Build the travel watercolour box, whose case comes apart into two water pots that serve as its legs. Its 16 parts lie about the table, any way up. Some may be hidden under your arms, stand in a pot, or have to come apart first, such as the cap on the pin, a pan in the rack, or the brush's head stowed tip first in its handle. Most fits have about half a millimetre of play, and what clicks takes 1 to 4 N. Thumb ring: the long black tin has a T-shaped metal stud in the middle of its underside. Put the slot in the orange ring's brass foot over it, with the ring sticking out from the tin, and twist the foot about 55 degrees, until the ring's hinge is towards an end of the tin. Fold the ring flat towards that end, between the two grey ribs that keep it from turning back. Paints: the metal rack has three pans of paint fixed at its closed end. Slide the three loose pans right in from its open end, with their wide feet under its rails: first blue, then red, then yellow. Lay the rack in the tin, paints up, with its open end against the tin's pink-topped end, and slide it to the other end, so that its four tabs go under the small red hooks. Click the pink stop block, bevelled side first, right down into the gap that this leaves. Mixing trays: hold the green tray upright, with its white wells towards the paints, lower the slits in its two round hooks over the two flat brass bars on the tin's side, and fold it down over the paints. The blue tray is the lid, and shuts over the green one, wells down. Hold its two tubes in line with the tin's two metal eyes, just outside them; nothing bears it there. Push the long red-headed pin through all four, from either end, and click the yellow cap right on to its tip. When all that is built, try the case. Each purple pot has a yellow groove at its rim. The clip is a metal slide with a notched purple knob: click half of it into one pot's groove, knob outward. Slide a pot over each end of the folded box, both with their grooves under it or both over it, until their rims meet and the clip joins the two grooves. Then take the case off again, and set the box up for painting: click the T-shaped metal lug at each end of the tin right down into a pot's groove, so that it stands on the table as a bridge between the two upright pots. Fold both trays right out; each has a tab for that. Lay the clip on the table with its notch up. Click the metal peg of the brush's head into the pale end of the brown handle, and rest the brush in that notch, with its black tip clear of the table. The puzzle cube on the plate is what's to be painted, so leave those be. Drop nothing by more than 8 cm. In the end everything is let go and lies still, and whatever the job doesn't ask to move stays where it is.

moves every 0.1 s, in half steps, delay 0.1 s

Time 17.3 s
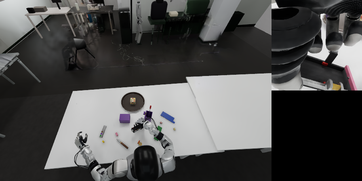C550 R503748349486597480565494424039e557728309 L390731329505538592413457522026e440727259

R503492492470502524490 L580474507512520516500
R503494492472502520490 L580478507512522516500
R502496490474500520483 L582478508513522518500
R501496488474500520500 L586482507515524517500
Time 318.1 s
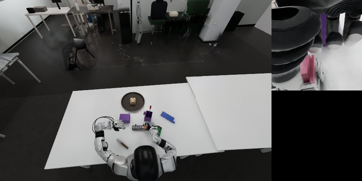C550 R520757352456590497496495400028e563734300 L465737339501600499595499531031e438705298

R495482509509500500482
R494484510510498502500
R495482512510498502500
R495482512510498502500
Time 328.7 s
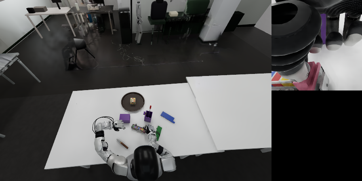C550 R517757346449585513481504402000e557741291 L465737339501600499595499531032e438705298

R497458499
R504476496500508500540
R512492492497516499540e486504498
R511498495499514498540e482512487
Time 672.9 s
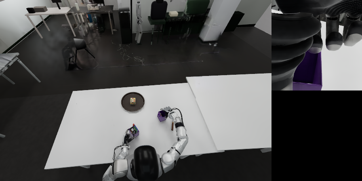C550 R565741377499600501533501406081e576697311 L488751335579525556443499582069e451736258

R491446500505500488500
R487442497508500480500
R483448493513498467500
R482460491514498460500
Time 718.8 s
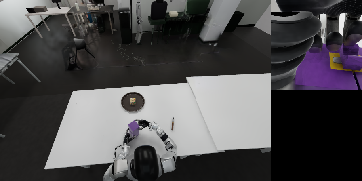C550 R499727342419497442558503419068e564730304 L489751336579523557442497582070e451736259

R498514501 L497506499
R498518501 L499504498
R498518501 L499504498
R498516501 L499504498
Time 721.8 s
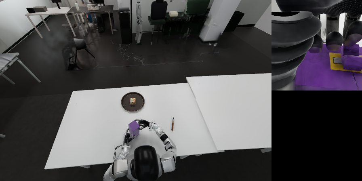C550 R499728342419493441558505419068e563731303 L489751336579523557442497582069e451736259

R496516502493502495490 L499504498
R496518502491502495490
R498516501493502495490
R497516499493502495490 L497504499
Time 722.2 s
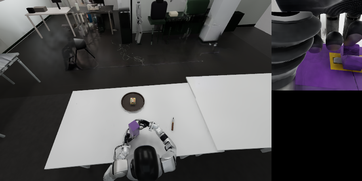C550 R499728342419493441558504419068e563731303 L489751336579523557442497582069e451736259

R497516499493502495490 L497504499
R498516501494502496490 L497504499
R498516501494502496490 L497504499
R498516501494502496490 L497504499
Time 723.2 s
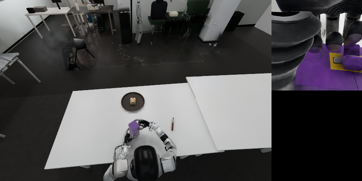C550 R499728342418493443557504418068e564731303 L489751336579523557442497582069e451736259

R505498487508498503490 L496508500
R504496489506496504490 L496510500
R504494489505496502490 L496512500
R503490492 L496512500
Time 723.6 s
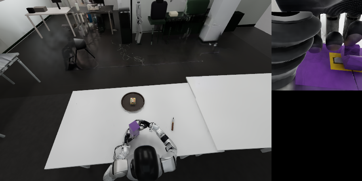C550 R500727341418494444556508417068e565731302 L489751336580522556443496582069e451736259

R501486493 L496512500
R499484494 L496510500496496500490
R497480495501496502490 L496512500496494500490
R497482495 L494512501496494500490
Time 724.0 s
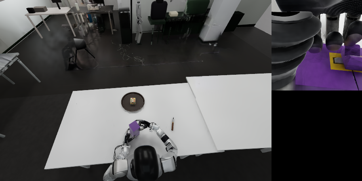C550 R500727341417496444556507417068e565731302 L490751336580522555444495583069e451736259

R497482495 L493512499496494500490
R499482494503496505490 L493512499496494500490
R499482494503496505490 L493510499496494500490
R497482495503496505490 L493512499496494500490
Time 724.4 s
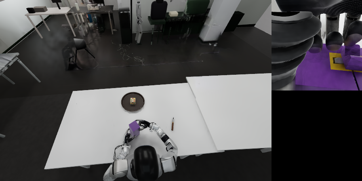C550 R500727341417496444556506417068e566731302 L490751335580522556444495583069e451736259

R498488496 L491512500496494500490
R498492496 L491512500496494500490
R499494498 L492512502494494501490
R497496499 L494512501494496501490
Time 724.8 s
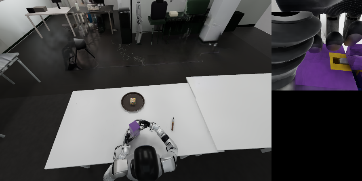C550 R500726341418495443557507418068e566730302 L490751335580521556444495583069e451736259

L494512501494496501490
L494510501495496503490
L492510502495496503490
L493510499496496500490
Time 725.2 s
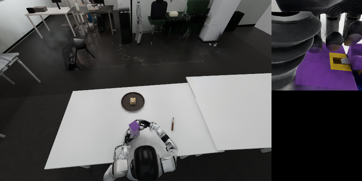C550 R500725341418495443557508418068e566730302 L490751335580522556444495583069e451736259

L493510499496496500490
L492510502496496500490
R502484499497502499490 L494510501496496502490
R504466498 L491512500496496502490
R502454495495502498490 L494508501496496502490
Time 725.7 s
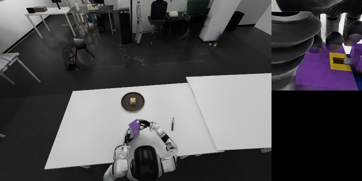C550 R500723340418495443557508418068e566730302 L490751335580521556444495583069e451736259

R503454496495502498490 L496508500494496501490
R504452498 L496506502494496501490
R502452499 L498504501496496500490
R502450499 L498504501
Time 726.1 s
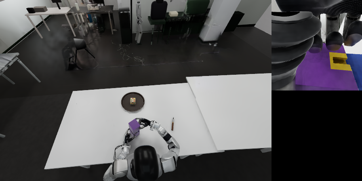C550 R500714339418495443557507418068e569726304 L490751336580522556443496582069e451736259

R503450501 L498504501
R506452508496506496490 L498504501
R507452510496508496490 L498504501
R508454512496508493490 L498504501
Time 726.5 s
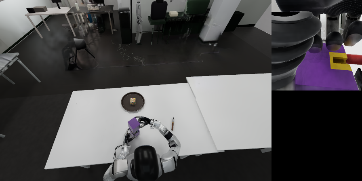C550 R499704338420494441559507420068e570722307 L490751336580522556443496582069e451736259

R509456513500506491490 L498504501
R515468517507508483490 L498504501
R520478522514508473490 L498504501
R521486525519510466490 L498504501
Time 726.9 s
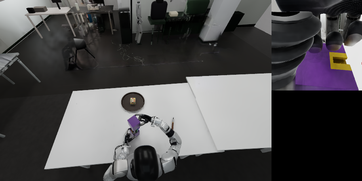C550 R500695338420502440559507420068e571715311 L490751336580523556443496582069e451736259

R523490529522510463490 L498504501
R523502533523512460490 L498504501
R524506535523514460490 L496504502
R527510536523514460490 L496504502
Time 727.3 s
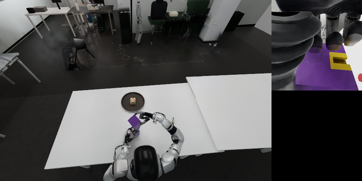C550 R502691339423527442562507421068e573705313 L490751336580523556443496582069e451736259

R528512538524514459490 L498504501
R528514538525514461490 L498504501
R528518538525514461490 L498504501
R529520537526514463490 L498504501
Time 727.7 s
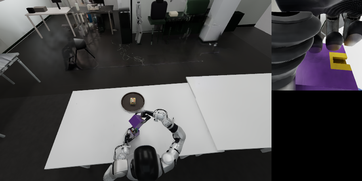C550 R505692341432553449563505422068e573697314 L490751336580523556443496582069e451736259

R529520537526514463490 L498504501
R530524539528516462490 L498504501
R531526540528516462490 L498504501
R530528539528514462490 L498504501
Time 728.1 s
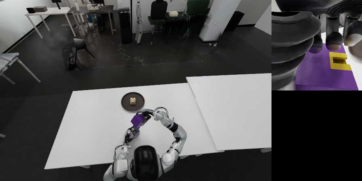C550 R508696344446574461562504422068e573692314 L490751336580523556443496582069e451736259

R529530537529512463490 L498504501
R529530537531512463490 L498504501
R531532536531514463490 L498504501
R530532534531514464490 L498506501
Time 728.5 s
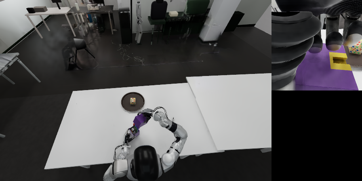C550 R510701346465590474563502422068e573689314 L490751336580523556443496582069e451736259

R531532536531514464490 L498504501
R529530537531514464490 L498504501
R530528539531514464490 L498504501
R529528537533512463490 L498504501
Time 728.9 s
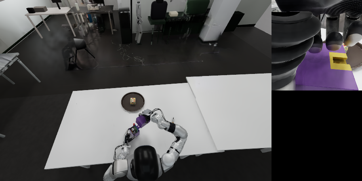C550 R513708348487599490562500422068e572687314 L490751336580523556443496582069e451736259

R528526535533512463490 L498504501
R528524535534512465490e490504507 L498504501
R528522535534512465490e488506508 L498504501
R528518535537510466490 L498504501
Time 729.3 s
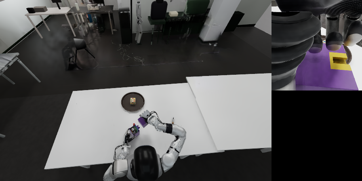C550 R516714351510599506562498422068e570686315 L490751336580523556443496582069e451736259

R528518535536510464490 L498504501
R528516535537510466490 L497504499
R528518533537510466490 L498504501
R528520533537510466490 L498504501
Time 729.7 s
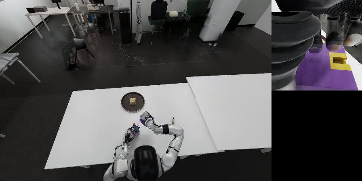C550 R519720353533592522561497421068e566686317 L490751336580523556443496582069e451736259

R525518532537508466490 L498504501
R525520532538506468490 L496504502
R526520534538506468490 L496504502
R526520534539506467490 L498504501
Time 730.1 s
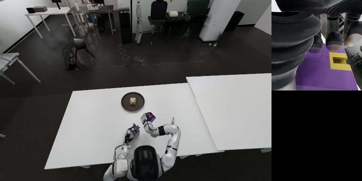C550 R522726355552578535560496420068e560687320 L490751336580523556443496582069e451736259

R525520532539506467490 L498504501
R525522532539506467490 L498504501
R527526531538504468490 L498504501
R526532530537504466490
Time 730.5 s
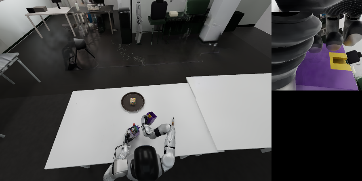C550 R524732358568557547559496419068e552691322 L490751336580523556443496582069e451736259

R526532530537502466490
R526536530537502466490
R526534530537502466490e492572493
R519518524529500477490e505554493
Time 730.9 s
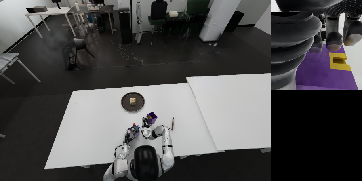C550 R528741360578533553558496418068e546700323 L490751336580523556443496582069e451736259

R515510522526500480490
R507510519522498485490
R513518518521500483490
R513512518518500487490
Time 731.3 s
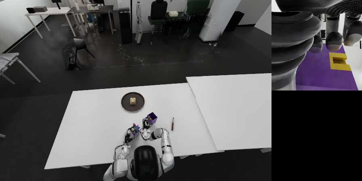C550 R530746362581518555557497418068e545709321 L490751336580523556443496582069e451736259

R510508515515498490490
R508506512513498494490
R507508510511498495490e511526490
R505508511511496495490e510526488
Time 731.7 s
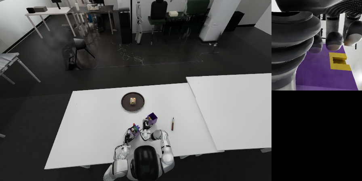C550 R531750363583511555556498417068e544714319 L490751336580523556443496582069e451736259

R504506512511498495490
R502498513512498496490
R503496510508498498490
R504494509506498499490
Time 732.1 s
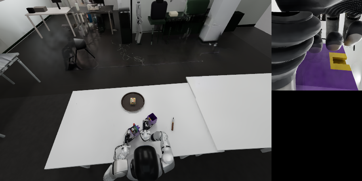C550 R531752363583508556556498417068e545717318 L490751336580523556443496582069e451736259

R505494506506498499490
R505494506506498499490
R505494506506498499490
R503496505
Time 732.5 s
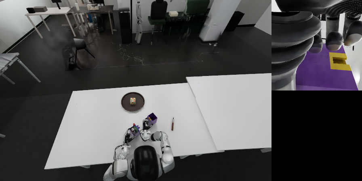C550 R531752364583507556556499417068e545717318 L490751336580523556443496582069e451736259

R504498503
hold
hold
hold
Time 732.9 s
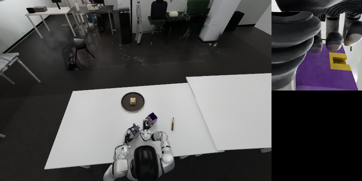C550 R531751364582506557557500418068e545718318 L490751336580523556443496582069e451736259

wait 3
R499506503
R499512503498498501490
R499508503
R499510503
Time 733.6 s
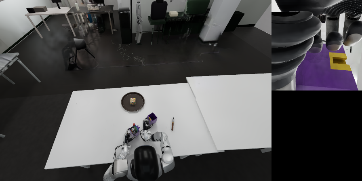C550 R531752364581505558558500419068e545719317 L490751336580523556443496582069e451736259

R500512504
R502510504
R501506502
R501508502
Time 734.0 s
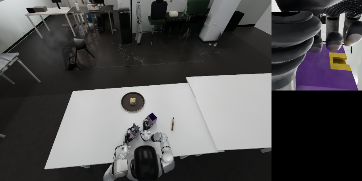C550 R531754365581505558558500419068e545720316 L490751336580523556443496582069e451736259

R500506500
hold
R500502500498500501516
R500502500498500501516
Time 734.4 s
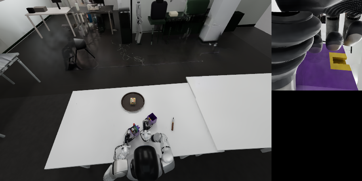C550 R531755365581505558558500419068e545721316 L490751336580523556443496582069e451736259

R500502500498500501513
hold
hold
hold
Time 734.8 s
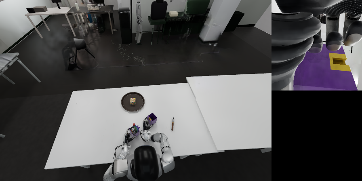C550 R531755365581506558558499419078e545721316 L490751336580523556443496582070e451736259

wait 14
R491500491496494506500
R481502480493488512500
R476500470488482521500
R471498463484478526500
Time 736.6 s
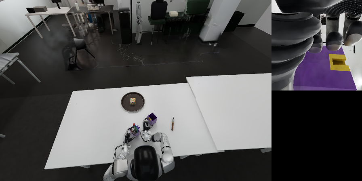C550 R530755363579512560561500421078e546720317 L490751336580523556443496582070e451736259

R476494465478482531500
R479494466475484535500
R485490470474490537500
R487486473473492540500
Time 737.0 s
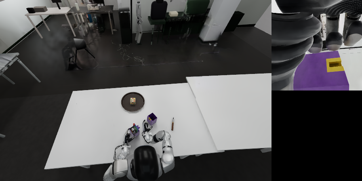C550 R528754358569533564567502426078e550714319 L490751336580523556443496582070e451736259

R488484477472496538500
R490484480472496538500
R489484483472498538500
R490482485470500539500
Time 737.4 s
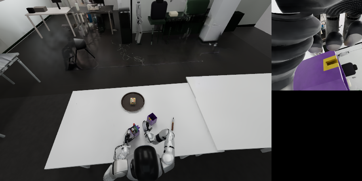C550 R527750355558557558568506427078e557709319 L490751336580523556443496582070e451736259

R487480487470500539500
R487480487472500538500
R483480488472498538500
R480478492473498540500
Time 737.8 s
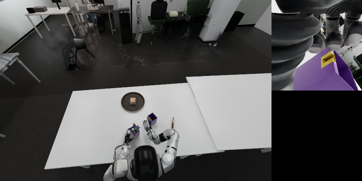C550 R527747354544577546565508424078e564705318 L490751336580523556443497582070e451736259

R478482491472498538470
R474482493472496538470
R472482494472496538488
R473480495472496538500
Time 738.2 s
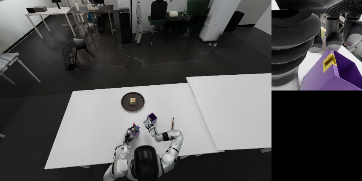C550 R525744353526591532562509422051e570703315 L490751336580523556443497582070e451736259

R471480495472496538500
R472480498472498538500
R473482500472498538500
R473482500472498538500
